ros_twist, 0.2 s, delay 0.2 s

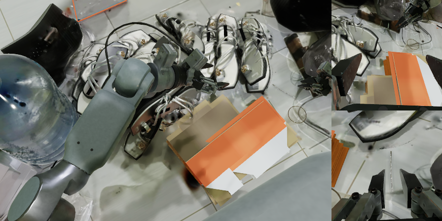R 301 -603 113, 52 27 -81, 45 -89 -1, 21. L 406 -279 324, -15 -84 -51, -96 -1 29, 85. Camera 121 60 1191, 29 -16 -94, -48 -88 0

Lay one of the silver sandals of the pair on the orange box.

right_twist: {linear: {x: 0.000, y: 0.000, z: 0.000}, angular: {x: 0.00, y: 0.00, z: 0.00}}
right_gripper: {position: 0.022}
left_twist: {linear: {x: 0.064, y: 0.088, z: -0.082}, angular: {x: 0.52, y: -0.10, z: 0.08}}
left_gripper: {position: 0.086}
